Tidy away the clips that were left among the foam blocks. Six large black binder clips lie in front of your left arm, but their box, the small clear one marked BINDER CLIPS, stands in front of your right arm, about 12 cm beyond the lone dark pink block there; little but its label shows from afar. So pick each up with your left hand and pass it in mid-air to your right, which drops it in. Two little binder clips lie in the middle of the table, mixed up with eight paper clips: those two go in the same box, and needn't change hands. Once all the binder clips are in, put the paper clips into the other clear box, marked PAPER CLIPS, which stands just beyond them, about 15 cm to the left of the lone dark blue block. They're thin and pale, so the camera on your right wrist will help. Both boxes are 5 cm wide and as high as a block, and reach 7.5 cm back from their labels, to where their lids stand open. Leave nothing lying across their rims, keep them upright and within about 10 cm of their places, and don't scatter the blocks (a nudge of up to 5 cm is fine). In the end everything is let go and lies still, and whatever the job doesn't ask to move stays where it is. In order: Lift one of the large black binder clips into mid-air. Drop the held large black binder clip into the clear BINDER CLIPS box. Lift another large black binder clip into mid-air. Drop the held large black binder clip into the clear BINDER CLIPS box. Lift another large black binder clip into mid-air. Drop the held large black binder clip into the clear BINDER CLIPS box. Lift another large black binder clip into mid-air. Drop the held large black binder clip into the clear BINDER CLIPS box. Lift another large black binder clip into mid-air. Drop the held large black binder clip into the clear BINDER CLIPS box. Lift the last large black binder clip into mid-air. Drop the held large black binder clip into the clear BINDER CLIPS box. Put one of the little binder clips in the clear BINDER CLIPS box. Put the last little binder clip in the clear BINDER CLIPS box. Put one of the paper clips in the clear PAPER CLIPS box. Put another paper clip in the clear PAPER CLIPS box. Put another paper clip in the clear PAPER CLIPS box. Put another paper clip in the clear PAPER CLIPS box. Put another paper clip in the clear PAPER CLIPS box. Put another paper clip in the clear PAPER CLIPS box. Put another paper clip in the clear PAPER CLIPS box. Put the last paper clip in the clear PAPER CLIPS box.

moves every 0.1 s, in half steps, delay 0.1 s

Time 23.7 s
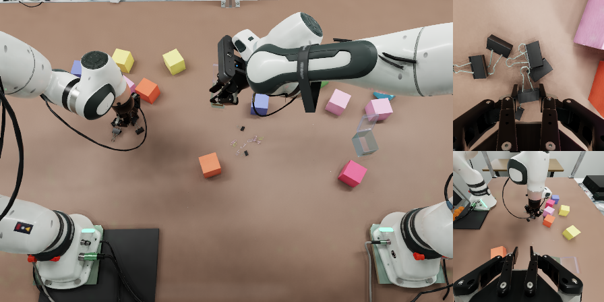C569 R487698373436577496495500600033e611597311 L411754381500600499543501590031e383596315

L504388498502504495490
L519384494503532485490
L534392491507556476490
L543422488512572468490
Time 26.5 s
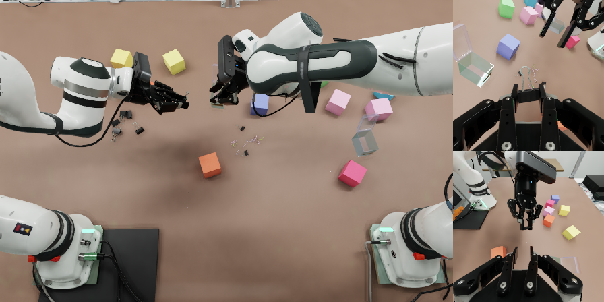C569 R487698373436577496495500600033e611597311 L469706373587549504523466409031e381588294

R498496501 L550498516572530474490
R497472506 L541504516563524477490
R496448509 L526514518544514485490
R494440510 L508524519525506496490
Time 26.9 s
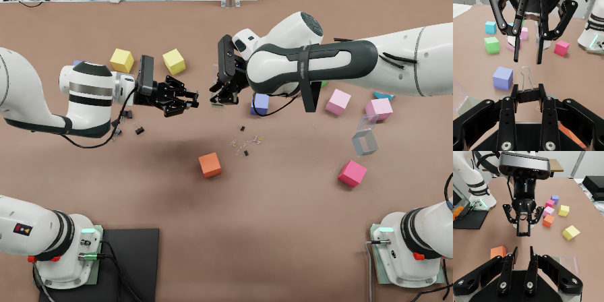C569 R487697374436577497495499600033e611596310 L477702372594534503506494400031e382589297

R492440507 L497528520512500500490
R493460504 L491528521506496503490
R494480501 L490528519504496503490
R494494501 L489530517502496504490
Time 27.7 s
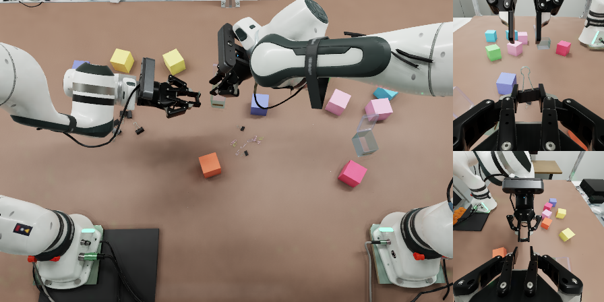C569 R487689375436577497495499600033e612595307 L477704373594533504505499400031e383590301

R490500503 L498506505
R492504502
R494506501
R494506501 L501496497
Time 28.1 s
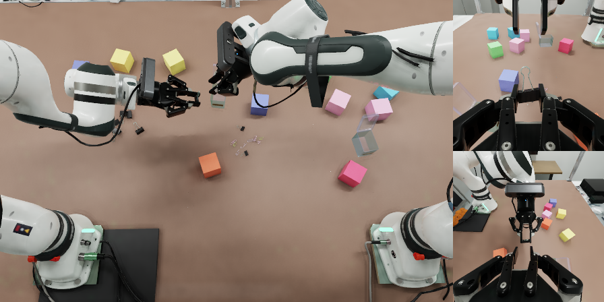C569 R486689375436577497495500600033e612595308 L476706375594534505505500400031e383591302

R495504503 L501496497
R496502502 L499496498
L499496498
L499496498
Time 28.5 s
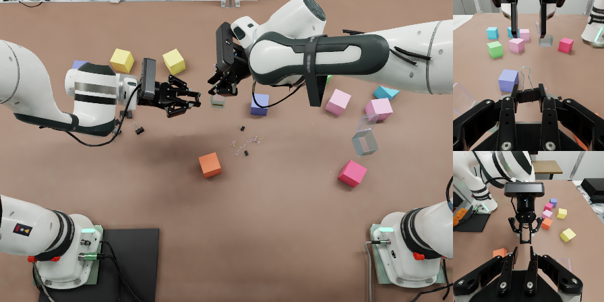C569 R486689375436577496495501600033e612595309 L477706375594534505505500400031e383591302

L499496498
L499496498
L497496499
R496504500 L497496499
R491508500 L499496498
R476524502 L498498496
R459540504
R446554505 L498500496
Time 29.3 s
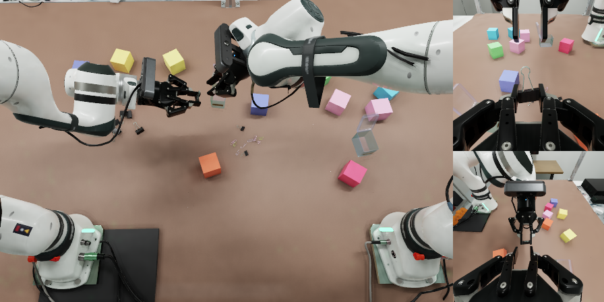C569 R484691374436577496494500600033e610597310 L477705375594534505505500400031e383591302

R438562507 L498500496
R447550508 L498502496
R460536510 L498502496
R476516511 L498500496
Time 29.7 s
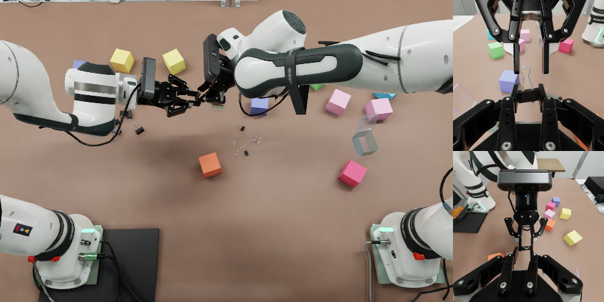C569 R476700374436577496494500600033e606601316 L477705375594534505505500400031e383591302

R490502510 L498500496
R495496507
R498496505
hold
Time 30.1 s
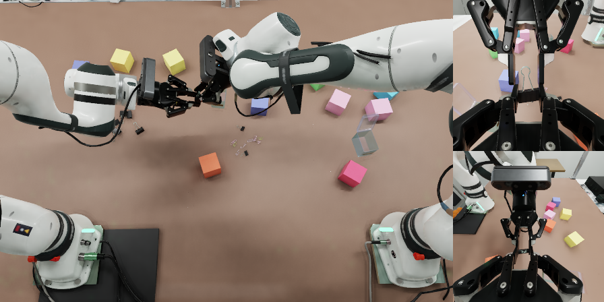C569 R475700375436577496494500600033e604603317 L476705375594534505505500400031e383591302

L500500500502500499490
R501500502500500500467
R501500502503498501467
R501500502503498501468
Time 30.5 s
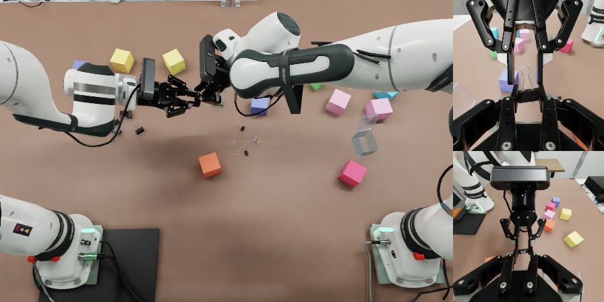C569 R475700375436577496494501600018e604603317 L476705375594534506506500400031e383591302

R501500502503498501483
R502500504503500501485 L500500496500502500533
R502500504503500501485 L498500496497500499532
R502500504503500501485 L477500495497500499532
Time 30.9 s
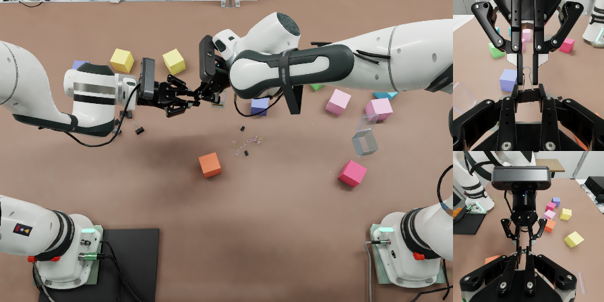C569 R475700375436577496494500600015e604603317 L476705375594534506506500400038e383590301

L458500493497500499524
R513502495 L429506495504504507513
R523502492 L406510494510506515500
R546502488 L390530494525516537500
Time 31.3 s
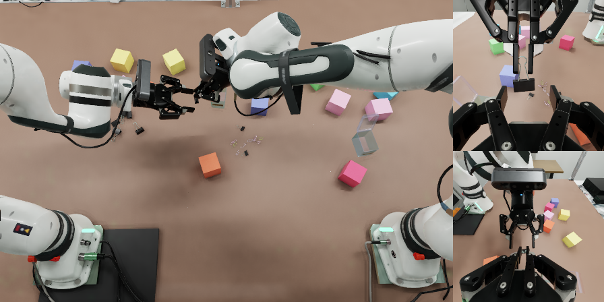C569 R475700376436577497495499600015e605603317 L470707374593537506506501400062e382590299

R567500481 L383546493537524555500
R574496478 L381562494545532569500
R574490473 L384566497548538576500
R555486472 L386572496545546578500
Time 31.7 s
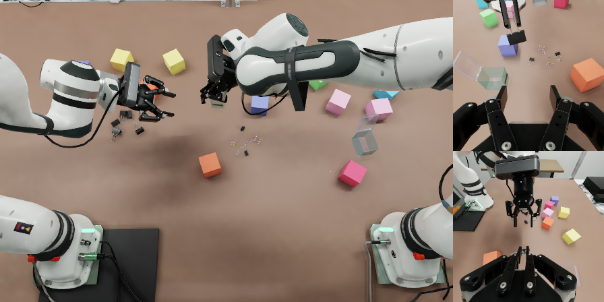C569 R482702377436576497494499600015e607601317 L452716374577564504490519402062e380588293

R539486472 L391574496541552580500
R526486472 L392576495534556579484
R519488476 L394574498529558578484
R518488479 L397574499522560577485
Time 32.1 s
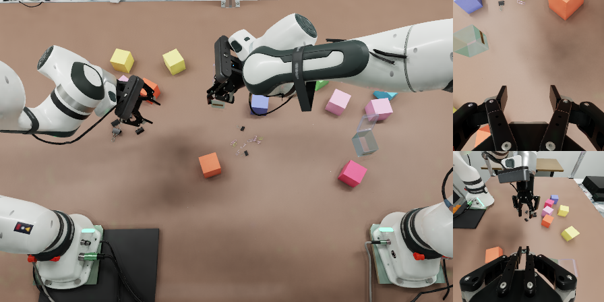C569 R484701376436577497494498600015e609599315 L434727372544590501452525416048e380588291

R516488480 L396576502516560575500
R515490482 L408572507509552566500
R513490486 L419570510505546559500
R509494491 L446554514503532539500
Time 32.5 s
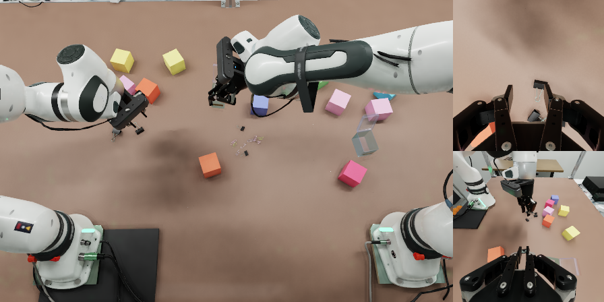C569 R486700374436576497494499600015e610598313 L419735371509600500425507435047e380588292

R503498496 L474538514500518521500
L493522517499508507500
R496502502 L498512522
R495502503 L500508525
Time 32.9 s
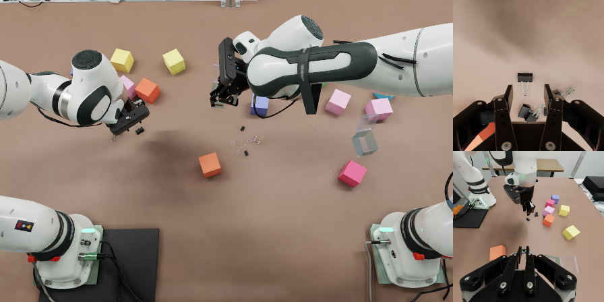C569 R487699373436577497494499600015e611597312 L416739369501600500420501440047e381589296

R495502503 L500508525
R495502503 L503510521
R495502503 L505510513
R495502503 L506510506
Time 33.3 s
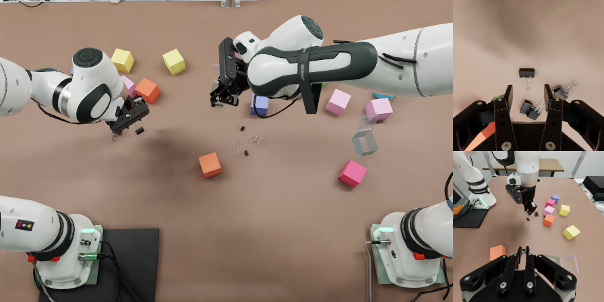C569 R487700373436577497494499600015e611597312 L415740372500600500420500441047e381589298

R495502503 L503506501
R495502503
R495502503 L499496498
R495502503 L497494499
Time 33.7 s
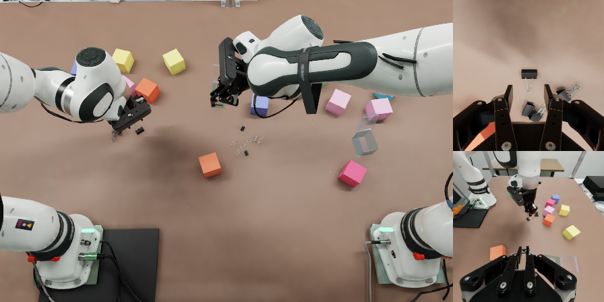C569 R487700373436577497494499600015e611597312 L416741373500600499420500441047e381590300

R495502503 L497494499
R495502503 L497494499
R495500503 L496494497
R495500503 L496494497
R495498503 L496494497
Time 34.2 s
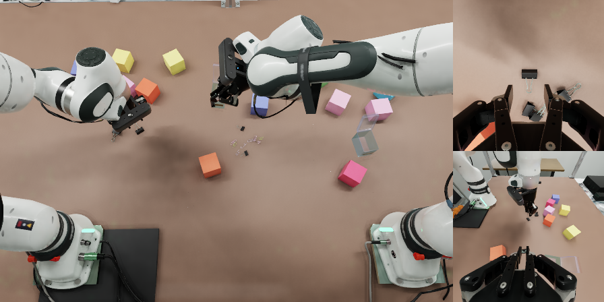C569 R487700373436577497494499600015e611597312 L416741373500600499420500441047e381590300

R496498502 L498494496
L498496496
L497498495
L497500495
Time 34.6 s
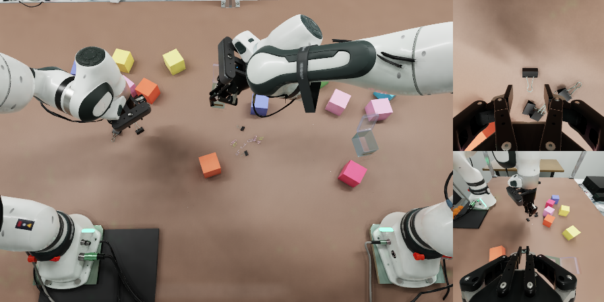C569 R487700374436576497494499600015e611598313 L416740373500600500420500441047e381590300

L496500493
L497500495
L497500495
hold
hold
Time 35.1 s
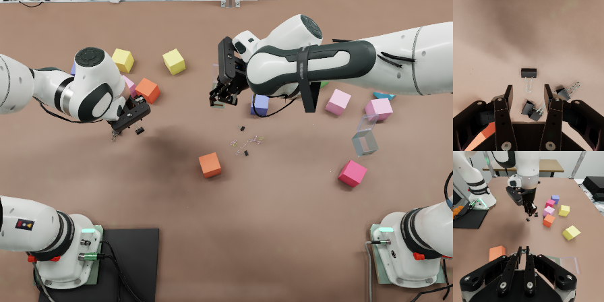C569 R487700374436576497494499600015e611598313 L416740372500600500420500441047e381590299

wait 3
R511504499498502496490 L503506501
R521506497494504494490 L503512501500502500500
R570516491483516482490 L504536503
R618526486475528470490 L503558505498504501500
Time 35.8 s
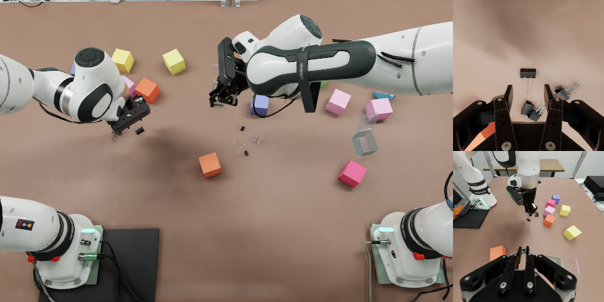C569 R487701373436577495495502600015e611597312 L415741372500600500419500441047e381590300

R671534480470540457490 L506580506
R707534471467546447490 L507596508
R726532463468552442490 L506586511
R734530461472556440490 L507570512
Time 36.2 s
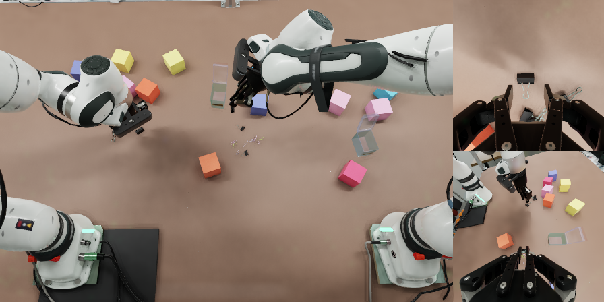C569 R509708371452587489515521597015e615594306 L415749371499600500418499442047e381592306

R736530460476558440490 L509546516
R734532461478560439490 L511528519
R732534462483562439490 L511520519
R730534463485562440490 L510520518
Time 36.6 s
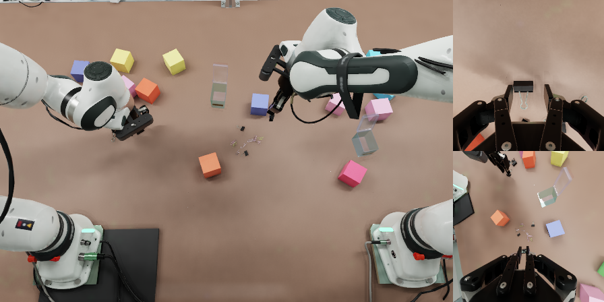C569 R536713367472595485543526587015e620590298 L415753371499600499418499442047e382594311

R729534464491562441490 L509524516
R726534463493562442490 L509526516
R724532464497564454490 L510526515
R722532463502564462490 L510526515501502497500
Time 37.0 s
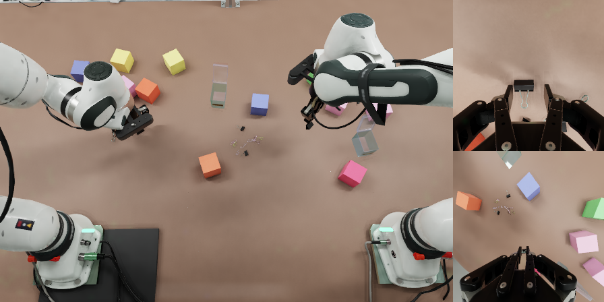C569 R569720362496598481574516565015e625588290 L415753371499600499418499442047e382594312

R724530464504564470490 L512524514
R725530461507564476490 L510522515
R711526465511560478490 L509522513
R693524465512556480490 L509520513
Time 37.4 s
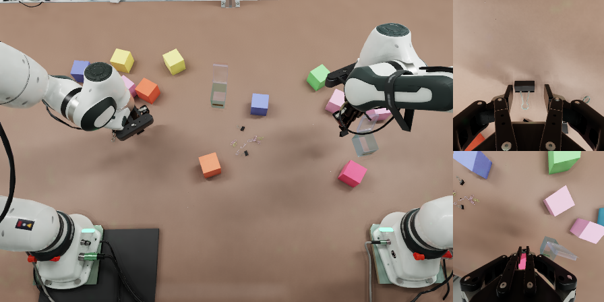C569 R595726359500598478590509542015e628587285 L415754371500600500418499442047e382595313

R643516470511542483490 L508518511500498500460
R597506477511530487490 L507514508500496500460
R555498484509518488490 L506508506500496500460
R533494489509510491490 L504500503500498500470
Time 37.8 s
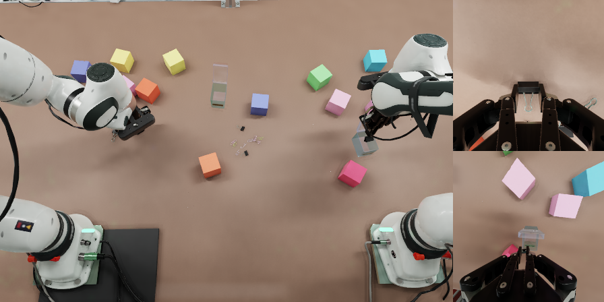C569 R614729356500598480597505524015e630586280 L416756373500600500418500442030e383596315

R525492491509506491490 L499474498500498500472
R525494491509506491490 L498450496500498500472
R524494489509506491490 L497412495498498501472
R524494489507506492490 L494378489
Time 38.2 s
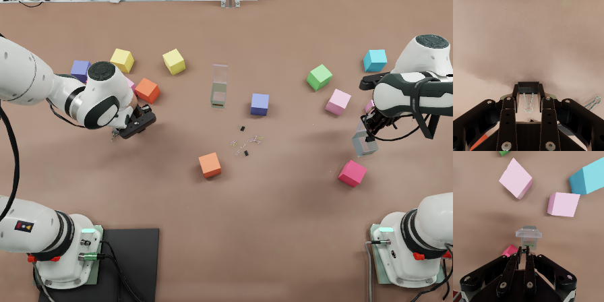C569 R615729356500598480598504522015e630586279 L417754374500600500419500441029e383595312

R522492490507504492490 L489374488
R515492494504502495490 L482386485
R510494497 L481422481
R503496501 L482456476
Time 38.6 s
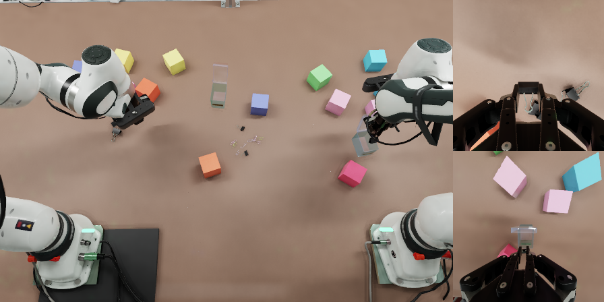C569 R618728355503599483598500520015e630586276 L418739376499600501419500441029e381591303

L483480473
R499502503 L485490472
R496504502 L485490472
R496504502 L487488475
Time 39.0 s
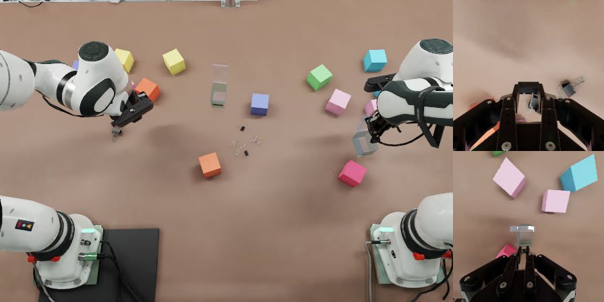C569 R619728355503599484598500520015e630586274 L418738375499600501419500441029e381590299

R496504502 L487486480
R496504502 L488486486
R496504502 L492488490
R496504502 L497492495
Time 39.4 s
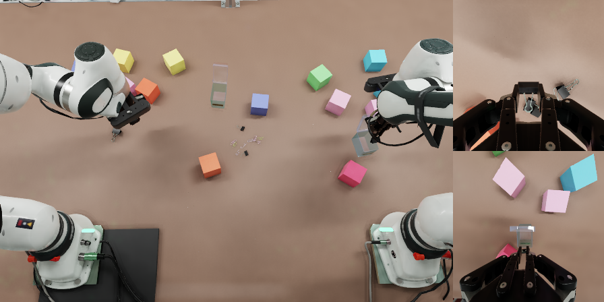C569 R619728355503599484598500520015e630586274 L416737373500600499419499441029e381589297

R496504502
R496504502
R496504502 L504504503
R497502504 L504506503
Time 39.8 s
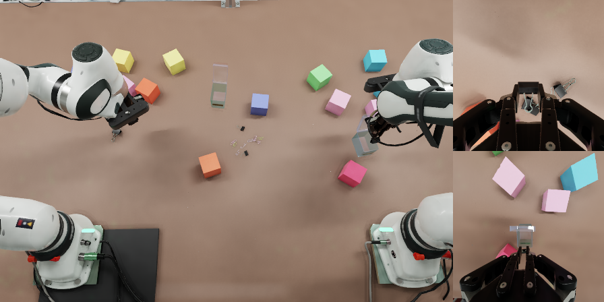C569 R619728354503599483598500520015e630586275 L416736372499600500419499442029e380588295

R496500505 L504506503
R497498506 L504506503
R497498504 L504504503
L504504503
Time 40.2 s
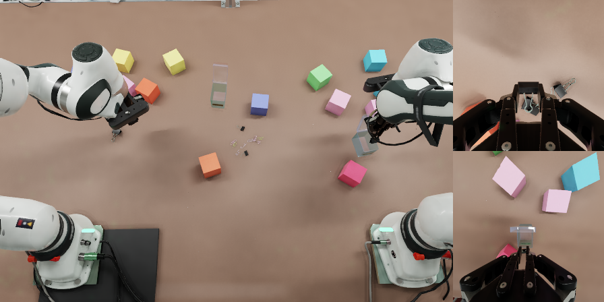C569 R618729355503598483598500520015e630586275 L416736372499600500419499442029e380588295

L504504503
L504504503
L504504503
L503504505
L503502505
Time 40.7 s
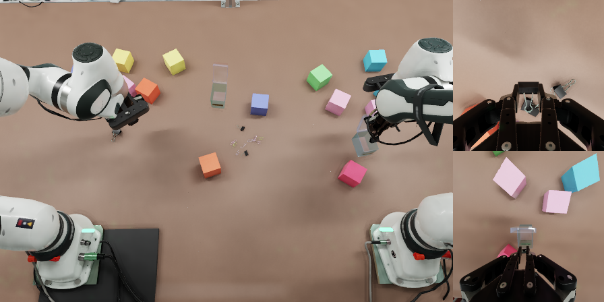C569 R618728355503598483598501520015e630586276 L416736372499600499419499442029e380589295

L504500507
L504498507
L503498505
L501500502
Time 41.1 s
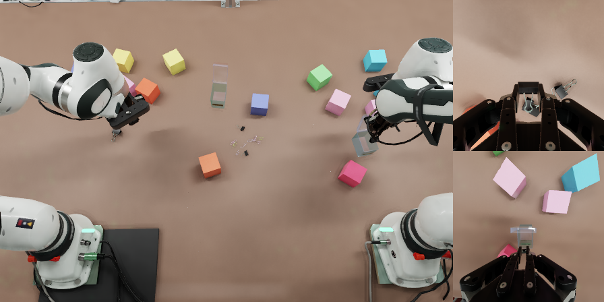C569 R618728355503598483598501520015e630586276 L416736373500600499419499442029e381589296

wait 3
R502504499
R502510499
R502528499502502499490
R502548499
R502566499
